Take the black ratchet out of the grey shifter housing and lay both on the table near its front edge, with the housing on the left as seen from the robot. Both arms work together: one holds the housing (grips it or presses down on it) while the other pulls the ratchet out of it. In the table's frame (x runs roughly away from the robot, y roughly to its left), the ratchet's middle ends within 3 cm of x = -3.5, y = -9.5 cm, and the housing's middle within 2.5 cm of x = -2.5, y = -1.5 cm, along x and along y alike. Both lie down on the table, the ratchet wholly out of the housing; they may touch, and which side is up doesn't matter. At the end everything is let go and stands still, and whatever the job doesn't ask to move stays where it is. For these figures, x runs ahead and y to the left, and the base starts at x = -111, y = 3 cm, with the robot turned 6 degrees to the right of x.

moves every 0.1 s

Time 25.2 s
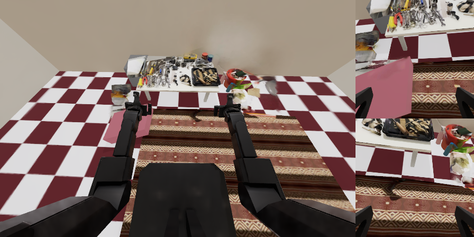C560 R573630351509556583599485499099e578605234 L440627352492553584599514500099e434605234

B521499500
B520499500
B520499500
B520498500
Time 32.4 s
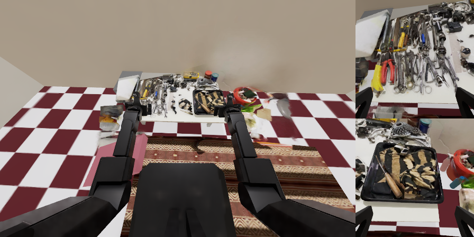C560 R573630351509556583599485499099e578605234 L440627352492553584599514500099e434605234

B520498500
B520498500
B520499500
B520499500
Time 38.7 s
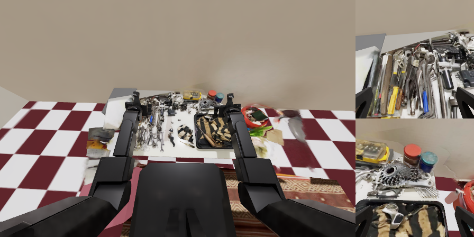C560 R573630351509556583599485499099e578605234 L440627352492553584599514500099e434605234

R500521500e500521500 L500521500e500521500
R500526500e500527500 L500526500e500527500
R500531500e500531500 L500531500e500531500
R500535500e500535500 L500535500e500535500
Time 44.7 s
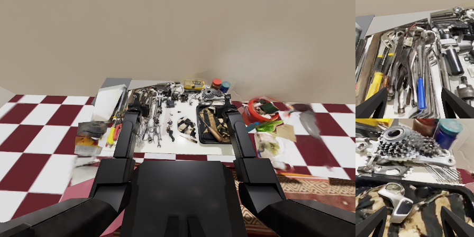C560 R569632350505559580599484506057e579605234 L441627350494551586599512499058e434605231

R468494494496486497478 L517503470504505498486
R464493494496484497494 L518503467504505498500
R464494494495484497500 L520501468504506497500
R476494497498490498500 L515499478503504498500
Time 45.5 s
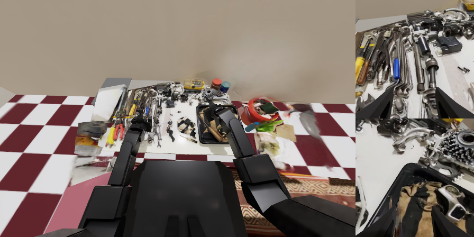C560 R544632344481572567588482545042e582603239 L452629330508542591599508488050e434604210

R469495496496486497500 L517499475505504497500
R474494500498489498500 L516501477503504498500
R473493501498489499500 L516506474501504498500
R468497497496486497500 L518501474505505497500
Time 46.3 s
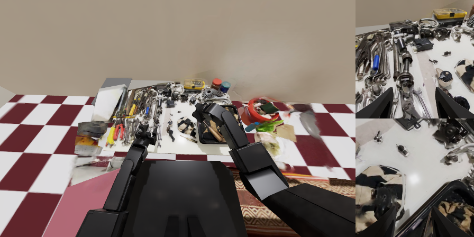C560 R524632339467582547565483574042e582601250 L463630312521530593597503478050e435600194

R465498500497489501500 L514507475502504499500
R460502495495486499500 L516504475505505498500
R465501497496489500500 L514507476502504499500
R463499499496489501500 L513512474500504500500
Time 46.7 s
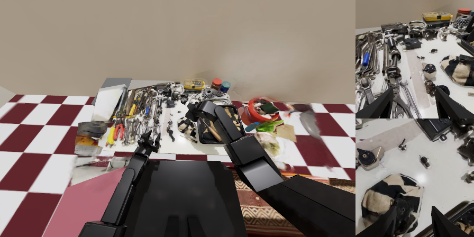C560 R513634336462585536551487585042e578599258 L468630304526523594596502473050e434598188

R461503496495486499500 L516510473503505498500
R465502498496489499500 L513511476501504499500
R464503497496489500500 L512519474499504500500
R465506495495488499500 L513517475502504499500
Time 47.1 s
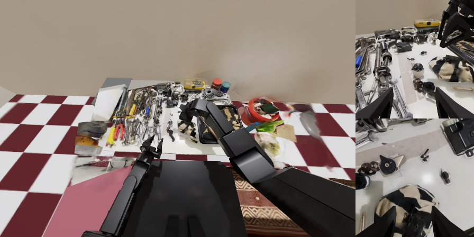C560 R503636334460589523535492593042e573597265 L473630297532515594595501468050e434595183

R467506496495489499500 L513520475500504499500
R469503498497491500500 L510521478499504500500
R476505498497492500500 L508518483500503500500
R479505498498493500500 L507517485499503500500
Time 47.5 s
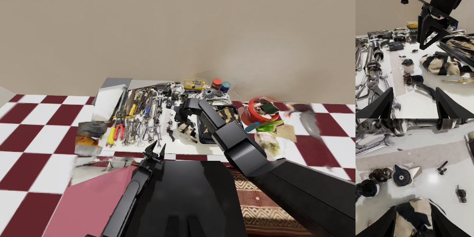C560 R496640333460591513523497597042e568594271 L476634291536511593593500464050e434594182

R480502499498495500500 L506516485498503500500
R481500499499496500500 L505514487
R482499500500496501500 L504513489
R484500500500495501500 L505513490499502501500
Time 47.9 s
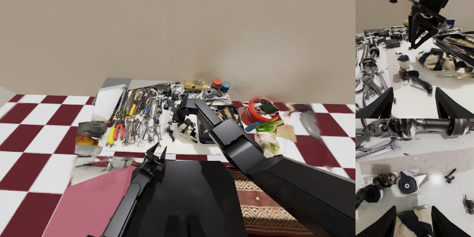C560 R493642332460591508518499598042e566593274 L478637289538511592593500462050e434594181

R484500500499496500500 L505513490500502500500
R484500501499496500500 L504514491
R483498500500496501500e492494511 L503513493
R487497501 L503509494
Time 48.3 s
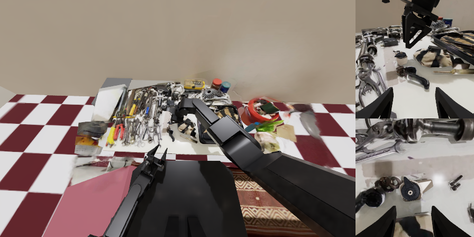C560 R490643331460592505514501599042e564591277 L478639287539510592592500461050e434594181

R491496501 L503507496
R494497502 L503506496
R494497502 L503506496
R494497502 L503506496
R494498501 L503506496
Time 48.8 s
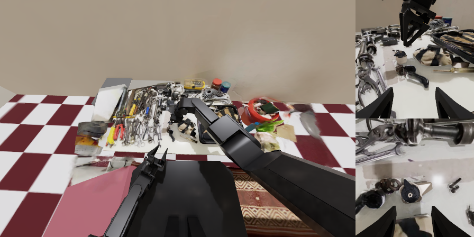C560 R489642331460592505513500599042e564591278 L479640287539511592592500461050e434594181

R495499500 L502504497
R497500499 L502503498
L501502498
L501502498
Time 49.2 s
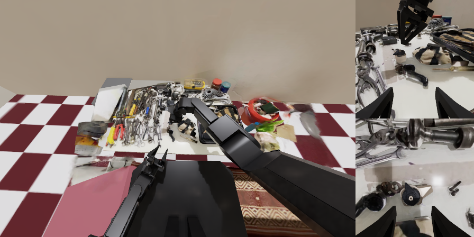C560 R488642331460591505513500599042e564591278 L479640286539511591592500461050e434594181

L500502499
hold
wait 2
R496506499500504500500
R493511498500508500500
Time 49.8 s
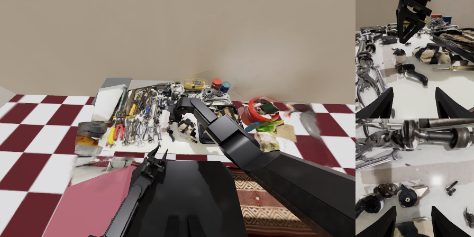C560 R487642333460591508517499598042e563591278 L479640286539511591592500461050e434594181

R492513495500507500500
R496512491498503500500
R501511494
R502511499499502500500
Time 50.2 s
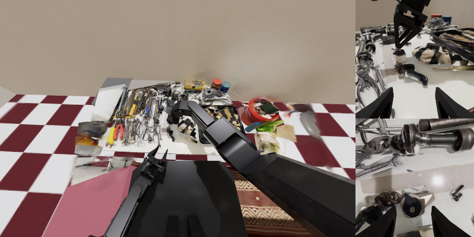C560 R485645331460591509522500598042e561592276 L479640286539511591592500461050e434594181

R502513499500503499500
R502512497
R501512495e503500501
R502515494e504499503
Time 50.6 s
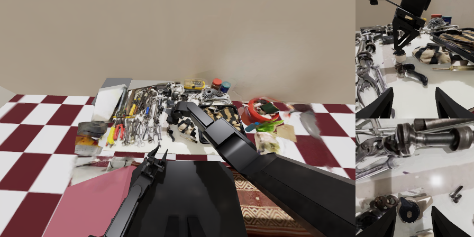C560 R484647332460591511524499597042e560592276 L479640286539511591592500461050e434594181

R505513495
R508507500
R508504502
R508504502
R508504502
R508504502
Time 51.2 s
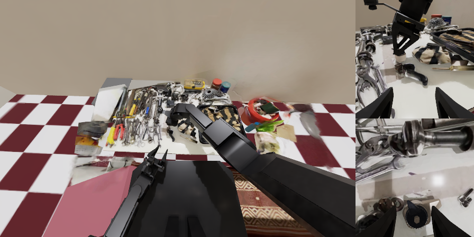C560 R483649330460591510523500597042e560592276 L479640286539511591592500461050e434594181

R508504502
R507504501
R504503500
R501502500
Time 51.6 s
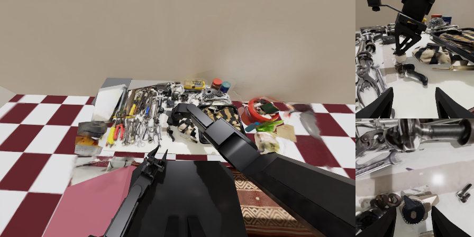C560 R485649331461591510524500597042e561592276 L479640286539511591592500461050e434594181

hold
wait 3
R501501500500501500489
R502502500500501500489
R501503499500500501494
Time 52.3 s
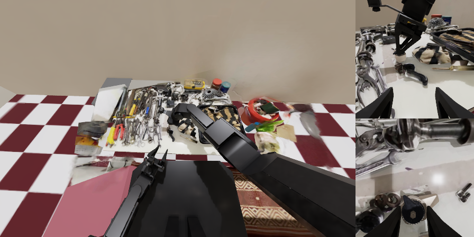C560 R485649331460591510524500597031e561592276 L479640286539511591592500461050e434594181

R502506499
R502507499
R503508499
R502507499
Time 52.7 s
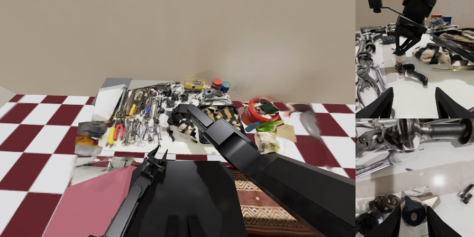C560 R485650331459591510525501597031e562592276 L479640286539511591592500461050e434594181

R502505499
R502505499500500498483
R502505499500500498483e502498504
R501504499500500499487e502498504
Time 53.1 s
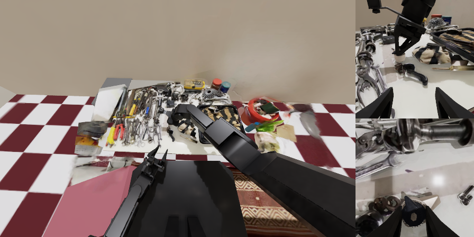C560 R484650331459591510524500597028e562592277 L479640286539511591592500461050e434594181

R504505498499499499487
R504505499499500499487
R504502500
R503498500
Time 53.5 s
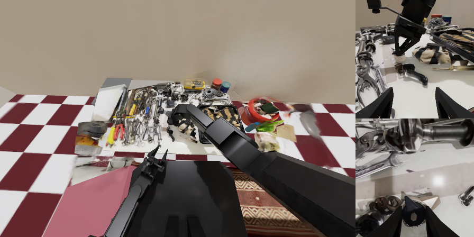C560 R484650331460591510524500597028e562591278 L479640286539511591592500461050e434594181

R502494500
R501490501
R499484502
R494478502
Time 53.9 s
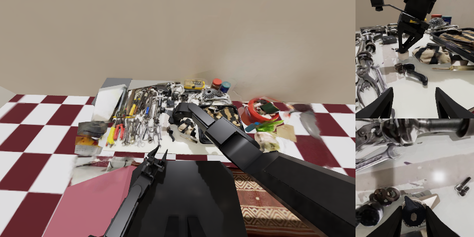C560 R487648331462592509525501597028e563591277 L479640286539511591592500461050e434594181

R492475501502500503490
R492474499502500503490
R493482499501499503490
R495492498501499503490
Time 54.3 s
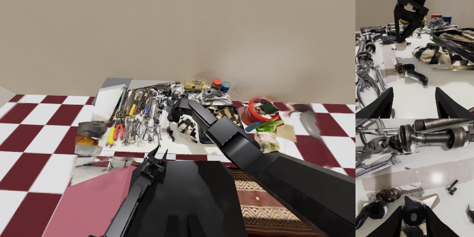C560 R486641332462592510525499597028e564591277 L479640286539511591592500461050e434594181

R496498498
R497498497
R496498497
R496498497
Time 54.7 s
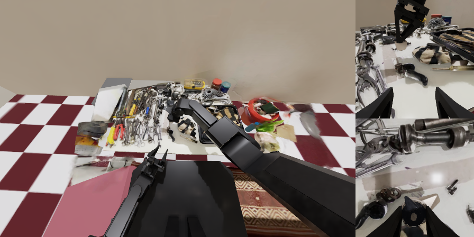C560 R486641331461592510525499597028e564591277 L479640286539511591592500461050e434594181

R496499498
R498499499
R498500499
hold
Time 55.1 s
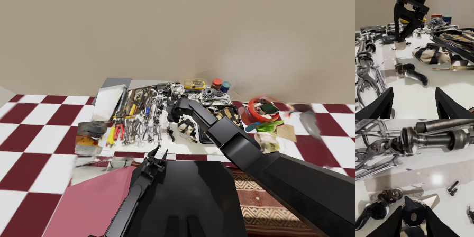C560 R486640331461591510524499597028e564592276 L479640286539511591592500461050e434594181

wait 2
R498498491500503500490
R498495483500506500490
R494494470500508502490
R494494466500510502490
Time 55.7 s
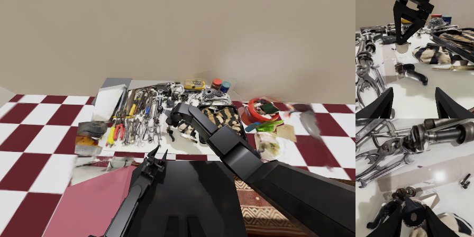C560 R485640323462592513535501594028e564597268 L479640286539511591592500461050e434594181

R495494474501507501490
R494494475502508501490
R494494473503511500490
R490494466502509502490e498513467
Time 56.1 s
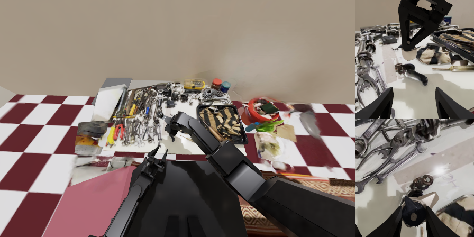C560 R486639312465592519549501587028e564603255 L479640286539511591592500461050e434594181

R488496474500504502490e498507482
R490495482502502501490
R495495488503506500490
R494499480501505500490
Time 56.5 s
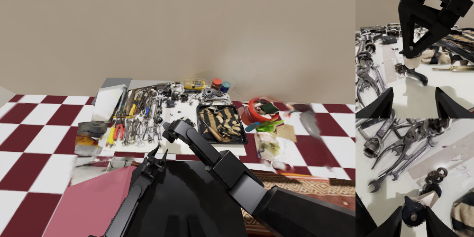C560 R485639304466592522556500583028e564605247 L479640286539511591592500461050e434594181

R492500481500504501490
R490496488501503501490e497503494
R490494495e498501502
R491496495
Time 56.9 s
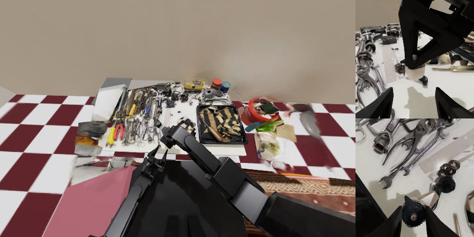C560 R483639299467592523559501581028e563606242 L479640286539511591592500461050e434594181

R495498496501501500490
R495498494501502501490
R496500491501502500490
R495500490501502500490
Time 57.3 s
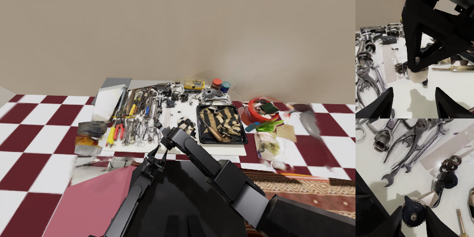C560 R484639296468592524562501578028e563607240 L479640286539511591592500461050e434594181

R494498495e500501502
R493497498e500500505
R495497500
R499497504
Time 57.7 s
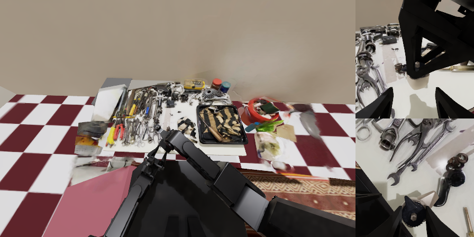C560 R482639294468592524563501578028e563607239 L479640286539511591592500461050e434594181

R499497504
R499498504
R499499504
R499500502
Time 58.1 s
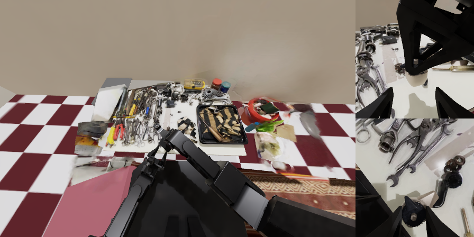C560 R482639295468591525563501578028e563607240 L479640286539511591592500461050e434594181

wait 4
L503501505
L506500509
L508500513
L510498517
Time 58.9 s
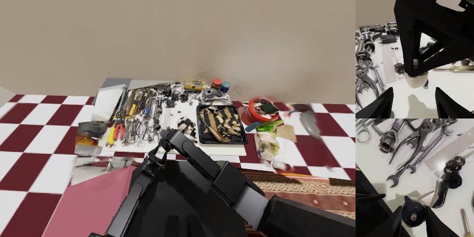C560 R482638295468591525562501578028e563607240 L480641288539512591592500461050e434595183

L509498515
L507500510
L506501508
L507501509
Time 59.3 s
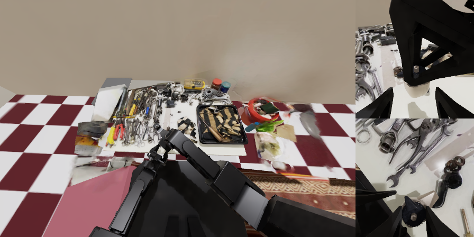C560 R482638295468591525562501578028e563607240 L481641291539512591592500461050e436597185

L508499510
L507499509
L506500508
L505501506
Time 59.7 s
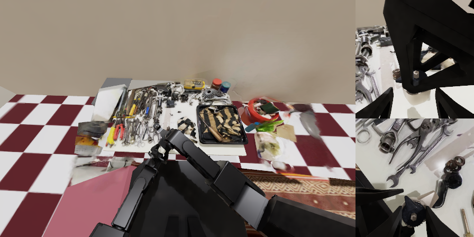C560 R482638295468591525562501578028e563607240 L482641293539512591592500461050e436598187

L505500506
L505499504
L505499504
L505499504
L504499503
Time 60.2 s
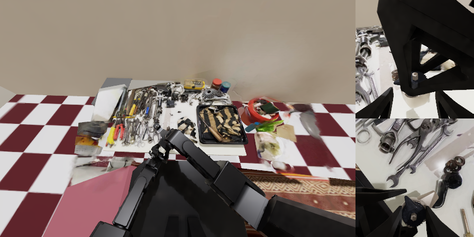C560 R482638295468591525562501578028e563607240 L483641294539512591592500461050e437598188

L503499503
L502500501500501500492
L501500501500501500492
hold
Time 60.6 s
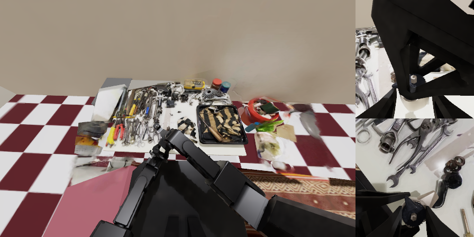C560 R482638295468591525562501578028e563607240 L483641295539512591592500460042e437598188

hold
hold
hold
L499500500500500500476
L499500501500500500476
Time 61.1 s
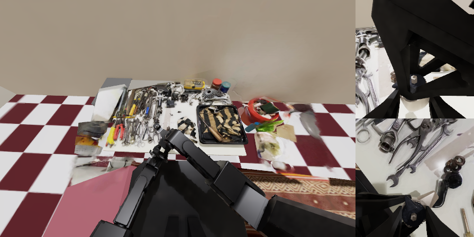C560 R482638295468591525562501578028e563607240 L483641295539512591592500460033e437598188

L500500500500500500486
L500501500500500500486
L500501500500500500486
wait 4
R500497500
R500494500
R500488501
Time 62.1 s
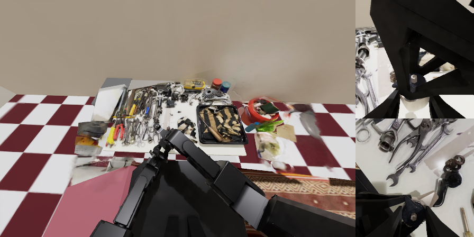C560 R482638295469592524562500578028e563607240 L483641294540512591592500460033e437598188

R499482501
R498479502
R498481502e502499510
R497488501e502499508
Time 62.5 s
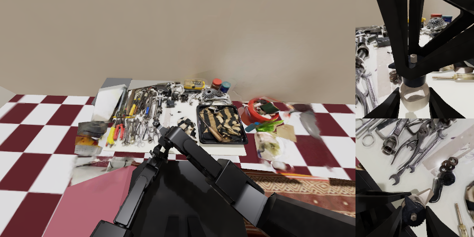C560 R482631295468591525563500578028e563606242 L484641294540512591592500460033e437598188

R497494501
R502501498
R502502498
R502502498
R502502498
R502502498
R502503498
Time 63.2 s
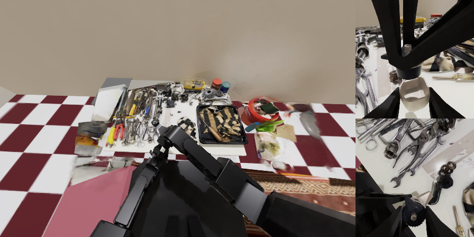C560 R482630296467591526562500578028e563606243 L484641294540512591592500460033e437598188

R502503499
R501502500
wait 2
R510501496 L500503497498498501490
R520501493500499500490 L499505493496497502490
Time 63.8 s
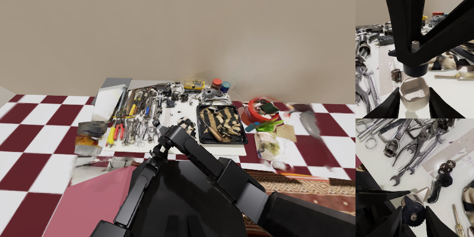C560 R484630295467591526562500579028e566606243 L483642295538514591592501461033e437598188

R531507490500498499490 L502507488494496501490
R535511489500498499490 L504510485492495501490
R530510492 L504511484493496501490
R524516493500499500490 L501510487494496501490
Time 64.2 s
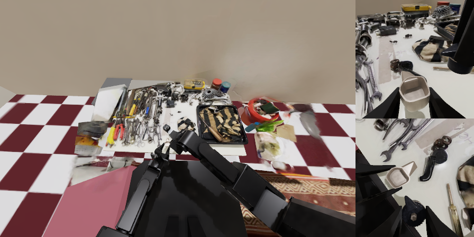C560 R495634291467591525559499581028e578604239 L483645292533523592594500466033e441598185

R520524494500498501490e525495493 L500513489493495502490
R522527494 L501512489494496502490
R518530494498499497490 L503512490494497501490
R506528493 L500513491494497501490
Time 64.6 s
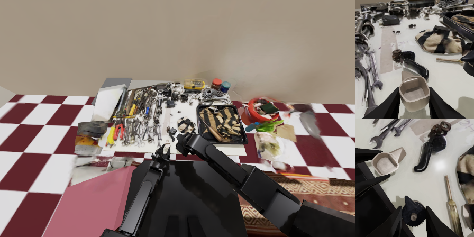C560 R501641291465590525558499582028e585603237 L483648291528530591596500471033e444598183

R504526494 L501512491495497501490
R505521495 L501511491496498501490
R505519495 L502510491e497500498
R503517496 L500512490e494500500
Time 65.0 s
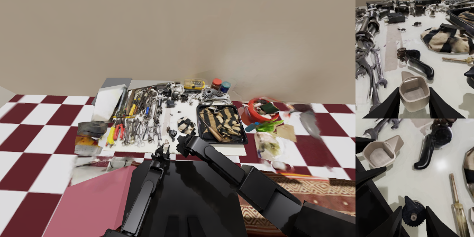C560 R502646291465590525558500581028e585602236 L483648291523531592597501475033e445598183

R503517495 L504513490497501499490
R503516495 L500514491
R502512496 L499511492
R502512496 L499511492
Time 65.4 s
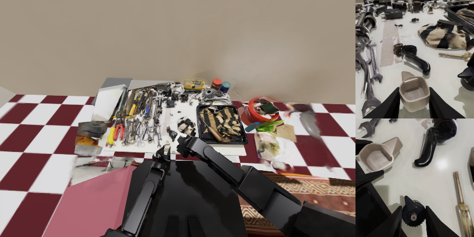C560 R502649290465591524558501581028e585603236 L483650290524532592597500475033e445598184

R501512497 L499511493
R502512496 L499511493
R501511496 L499510494e492501501
R501509497 L499509494e492501502
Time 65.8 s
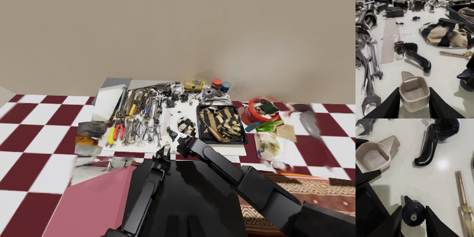C560 R503651290465591524558501581028e585603236 L483651289524533591597500475033e444598184

R501508497 L500509495
R501507497 L499507497
R500506497 L500506497
R500506497 L500506497
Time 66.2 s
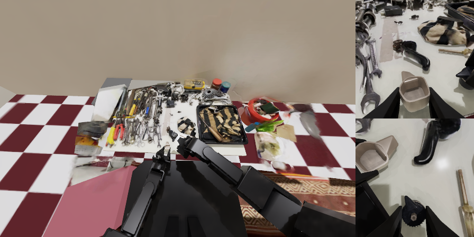C560 R503652290466591524558500581028e585603236 L483652289524533591597500475033e443598184

R500504497 L500506497
R499503498 L499505498
L499504498
L500503499
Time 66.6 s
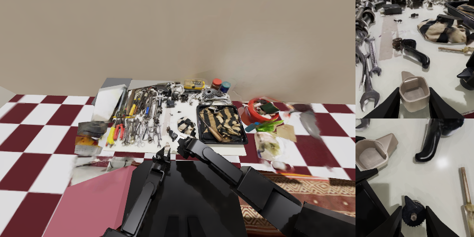C560 R503653289467591523558500582028e585603236 L483652289524534591597500474033e443598184

L500503499
L500503499
L500502499
L500502499
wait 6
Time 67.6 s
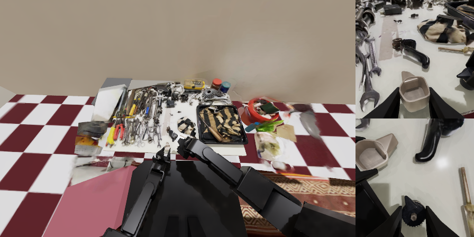C560 R503653289467591523558500582028e585603236 L483652289524533591597500474033e443598184

R500501500500499500528 L500501500500501500518
R500501500500499500528 L500502500500500500518
R500501501500500500520 L499501500500500501514
hold
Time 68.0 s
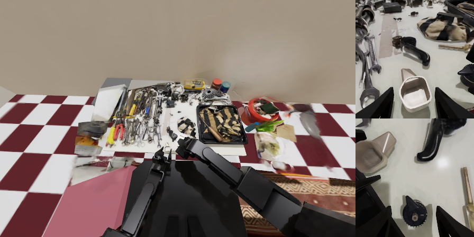C560 R503653289467591523557500582054e585603236 L483653288525534591597500474049e442598184

L501498502
L501498501
L501498501
R500495501 L500497498
R500490502 L499496494
R501479502 L497489488
R502469503 L495486481
